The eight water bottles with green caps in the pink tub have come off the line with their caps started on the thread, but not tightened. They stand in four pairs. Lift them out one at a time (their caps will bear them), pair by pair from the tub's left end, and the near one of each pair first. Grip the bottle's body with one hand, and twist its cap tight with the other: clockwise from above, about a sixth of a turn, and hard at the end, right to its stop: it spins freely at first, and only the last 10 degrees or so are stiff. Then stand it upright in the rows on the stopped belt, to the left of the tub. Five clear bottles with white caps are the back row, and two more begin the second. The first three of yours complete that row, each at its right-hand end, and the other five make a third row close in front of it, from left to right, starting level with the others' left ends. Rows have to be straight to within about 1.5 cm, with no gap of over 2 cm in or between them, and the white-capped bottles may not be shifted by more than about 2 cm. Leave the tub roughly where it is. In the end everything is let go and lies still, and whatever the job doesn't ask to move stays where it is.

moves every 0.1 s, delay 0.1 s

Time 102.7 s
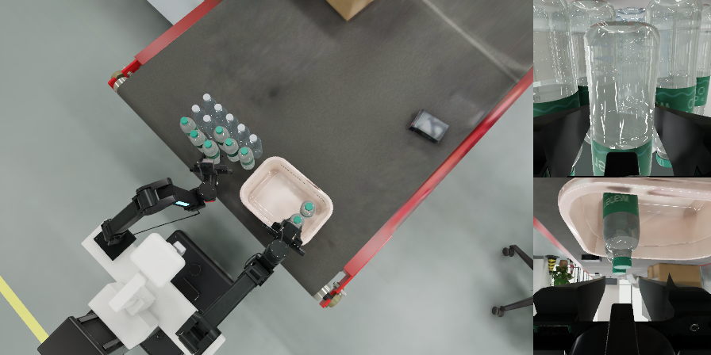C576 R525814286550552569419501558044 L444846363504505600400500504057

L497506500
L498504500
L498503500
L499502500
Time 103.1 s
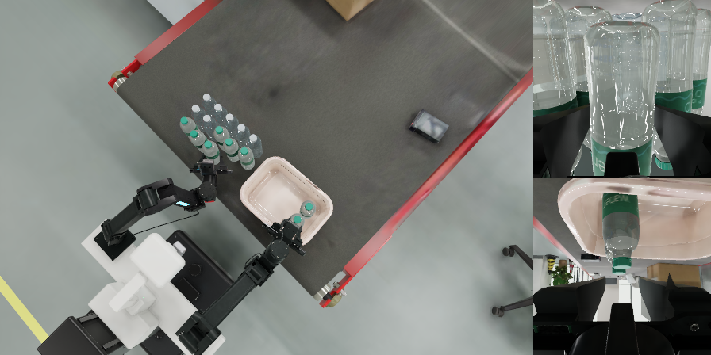C576 R525814286550552569419501558044 L444847363503506600400498503057

hold
hold
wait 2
R504505506 L502502506500500498490
R508510512 L505504512501500496490
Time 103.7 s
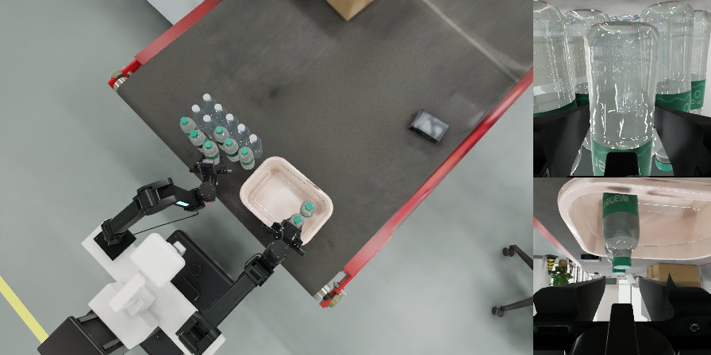C576 R525814286550552569419501558044 L443848363503506600400497503057

R508512513 L506508511501501496490
R507510511 L504510507501501497490
R505507508 L502508503500501497490
R504505505 L503504500500501497490
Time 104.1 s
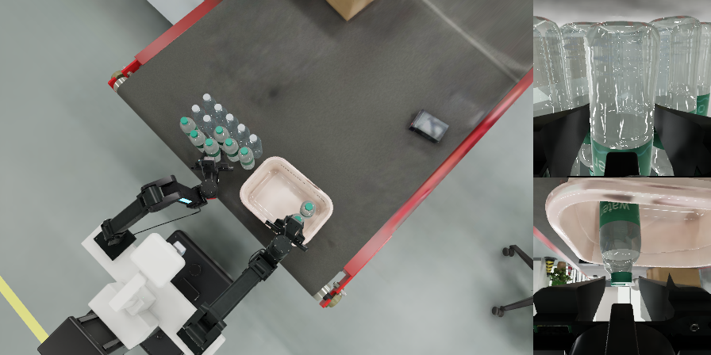C576 R527820289549553569418501558044 L444852367502506600400499502057

R502501504 L504501500501501497490
R501500503 L503501500
R501500502500500500460 L503500500501502498514
R500499502500500500460 L503499500500502499511
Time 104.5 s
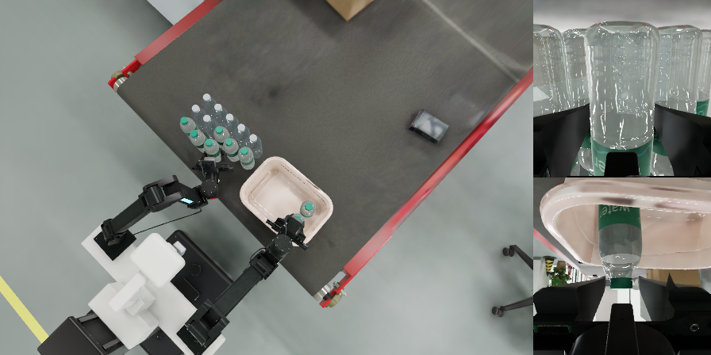C576 R528822290549552569418501557037 L444853367502505600400501502058

R500499501500501500470 L502499500500501499509
R500499501500501500474 L501505499
R500499501500500500474 L501506498499502503500
R500499501500500500474 L501506499499501503500
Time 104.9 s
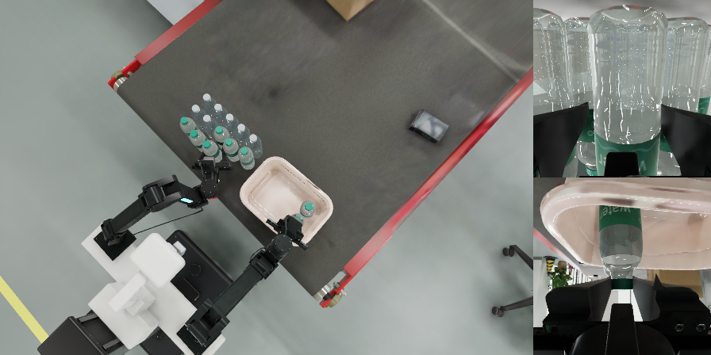C576 R528822290550553569418501558027 L444851367502504600400504502067

R499491501 L500496497
R499484501 L500486494
R493470506501498500490 L500466490
R488455512503495498490 L499453487
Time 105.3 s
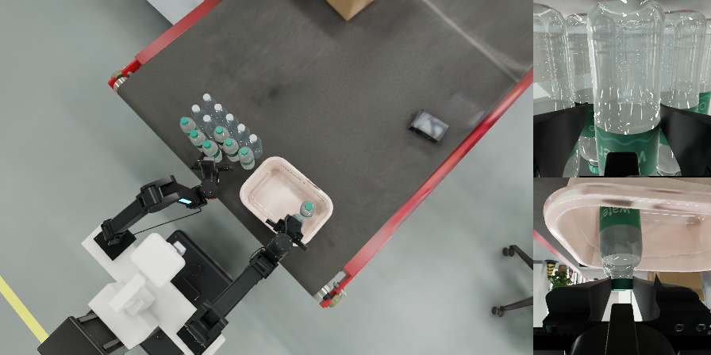C576 R527822290548556567419501558027 L444848366503505600400502503068

R484442520505493497490 L499445485500501500500
R482436524506491495490 L499444483
R481437523506491495490 L504455479499509502500
R480440522505491496490 L508467475499516502500
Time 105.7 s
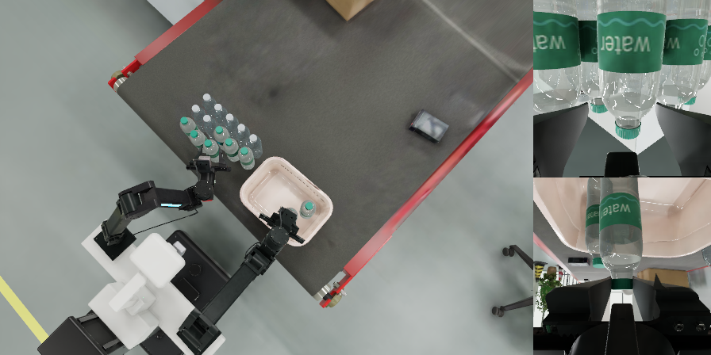C576 R521810294543558569415500553027 L445829361504504600400503504068

R481445519504492497490 L511482477499519503500
R483449517504492496490 L512488479500518502500
R487457514504494496490 L510493484500514502500
R487456515505494496490 L510492485500514501506
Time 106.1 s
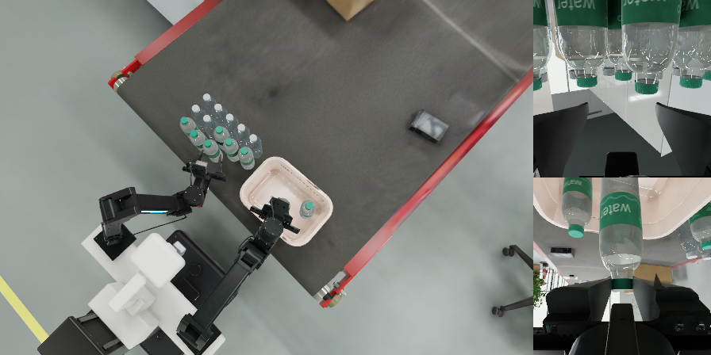C576 R513793301535558574410500543027 L448819352527505596404502527068

R486455516505493497490 L510491483500516501506
R487457515505493497490 L510492484500514501500
R482460518505491497490 L511492483501515501500
R477463521505489497490 L511491482501516501500
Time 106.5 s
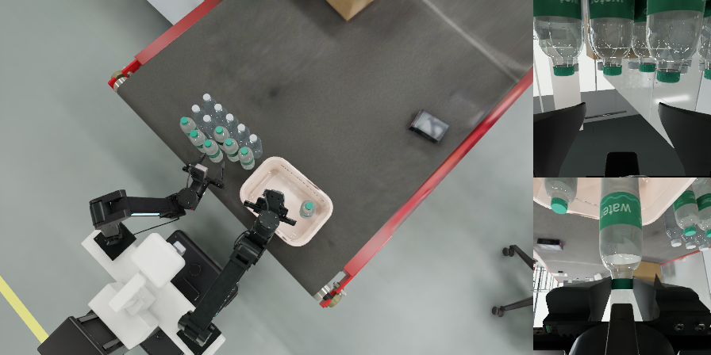C576 R508782306530558576407500537027 L451816346544506590410501544073

R479468519505489497490 L509491484500514500500
R475474521505486497490 L510490482500516500500
R472478524505484497490 L512490479500519501500
R480482518505488497490 L509492485501514501500
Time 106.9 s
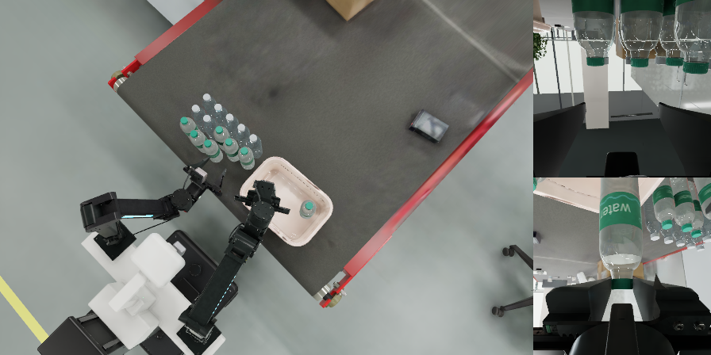C576 R499777312519558579403499524027 L455813340561507579421501561073

R477484519505487498490 L509492485501514501506
R474484522506484497490 L510491481501517501506
R468485526506481497490 L512487476501521500505
R465486527506480498490 L512487475501522500500
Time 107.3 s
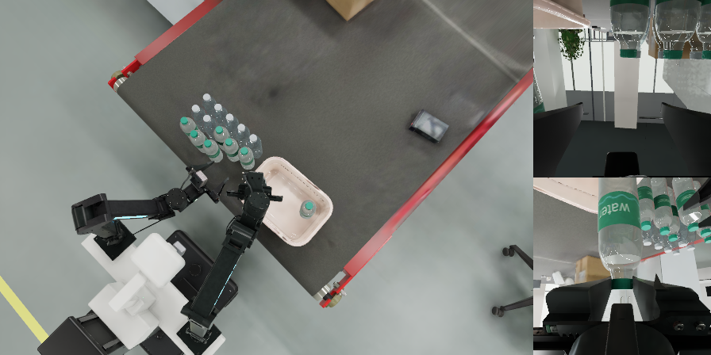C576 R491778319505559580400499507027 L459810333576507564435500576079

R476484518506486498490 L508492484501514501500
R477483511506487498490 L510493486501512501500
R478483507506488498490 L511492487501512500500
R475484508506487498490 L512489486501514499500
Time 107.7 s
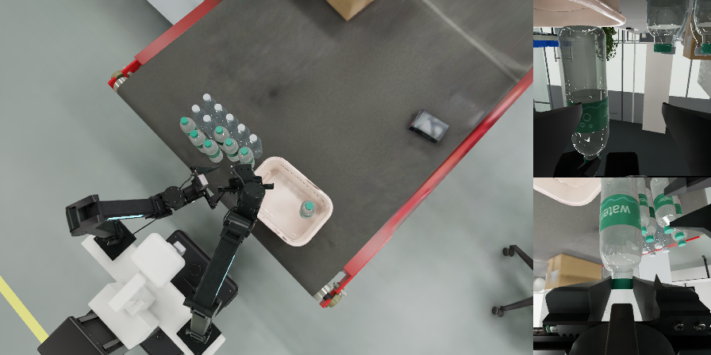C576 R482778325492559580400498491027 L463808326587508548452500588080

R482484506506490499490 L507492492501508499500
R485483503507492499490 L509494498501504500500
R487483500507493499490 L511495503
R488483499507494498490 L512496503501502500500
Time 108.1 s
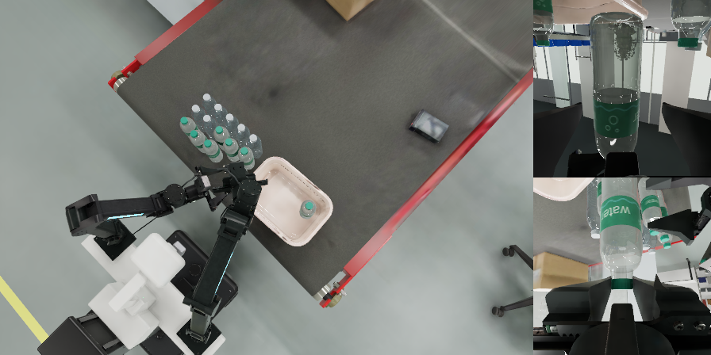C576 R476779325484560579402498482027 L467806324592508539461500592080

R487481499507494499490 L510497502
R487480501507494499490 L508496502
R488480501507494499490 L508496502501501499500
R488482500507494499490 L508497502
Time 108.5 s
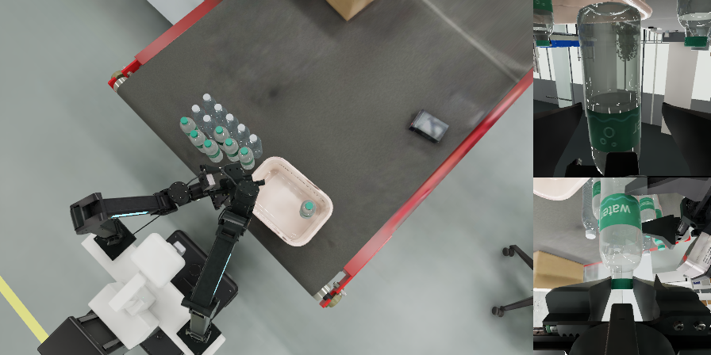C576 R473779324482560578402498478027 L471806325592508538462500593080

R488482499507494499490 L508496501501502499500
R491481500507495499490 L505495501
R493481501507496499490 L503495501
R495482502507496499490 L501497501
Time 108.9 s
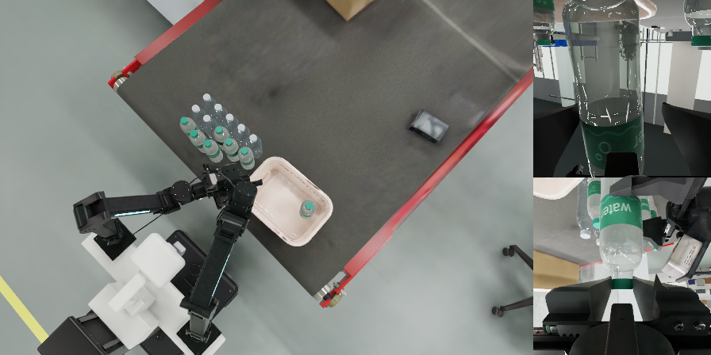C576 R471779324480560577403498476027 L473806325593508536464500593080

R495482502507497499490 L501497501
R495482502507497500490 L501497501
R495481502507497500490 L500497501
R496485502506497500490 L500497501
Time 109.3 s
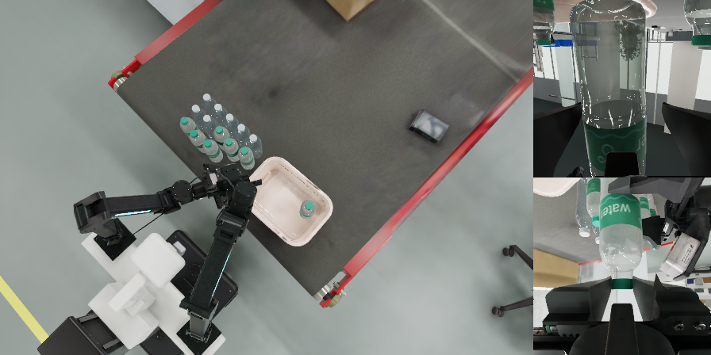C576 R471778324479558578403499475027 L473806325593508536464499593080

R498490502504498499490
R500494501
R501497500
hold
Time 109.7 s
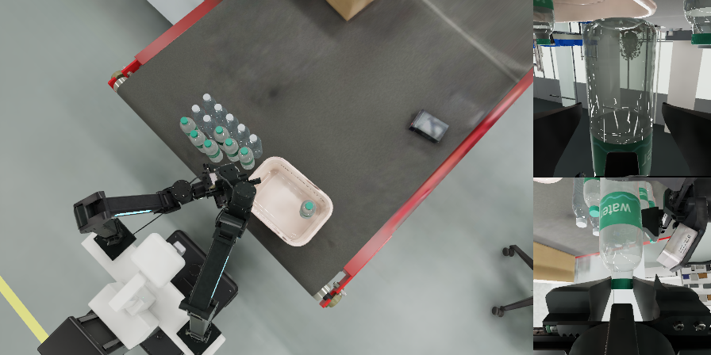C576 R470775324477555580404500473027 L473805325593508536464499593080

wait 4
L501499500500500500493
L501500501500500500493
L501501501500500500460
L501502500499500500460
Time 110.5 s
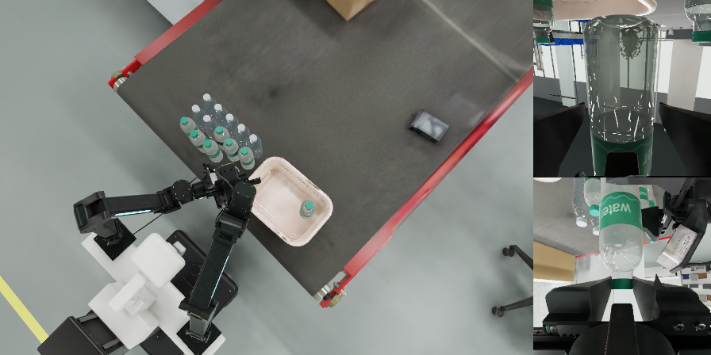C576 R470775324477555580404500472027 L473805325593507536464499593067

L501501500499500500460
L500501500500500500460
L500501500500500500460
L500501500499500500460
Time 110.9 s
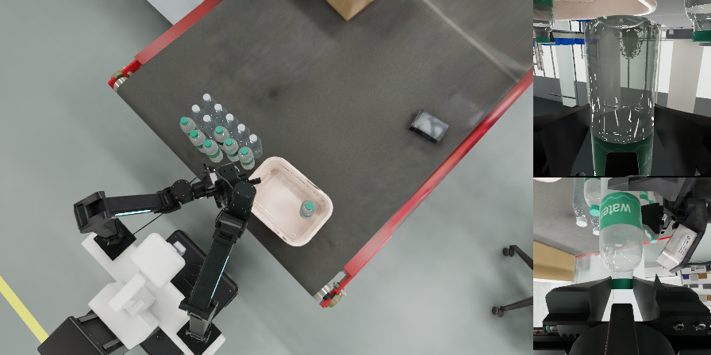C576 R470774324477555580404500472027 L473805325593507536464499593057

R501501500500505500490 L500501501499497500490
R501501500500509500490 L500501501500495501490
R502500501500515501490 L499501501500492500490
R501500502500518501490 L499502503500490501490
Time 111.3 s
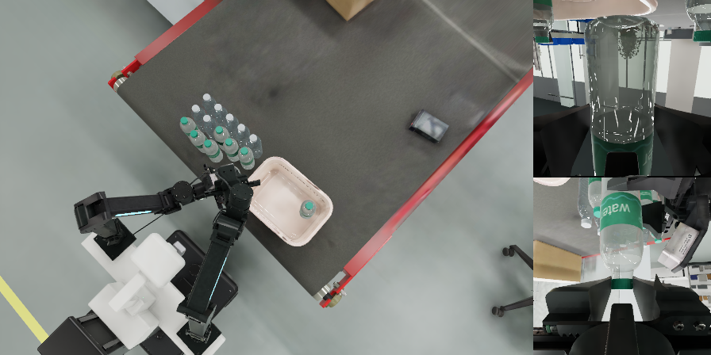C576 R470774324484555582402501480027 L474805325592507538462499592057

R502500502500520501490 L499502503500490501490
R502500502501520501490 L498502503500490501490
R502500502501520501490 L498502503499489501490
R502501502501520501490 L498502503499489500490
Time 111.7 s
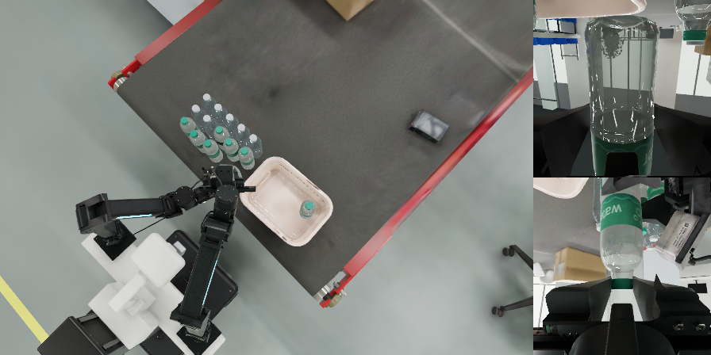C576 R470774324504556583400502503027 L473804325587507549451499587057

R502501501501520501490 L498502502500489501490
R503501500501521501490 L498502502500490501490
R503500500501521500490 L499502502500490501490
R504500500500522500490 L499502502500490501490
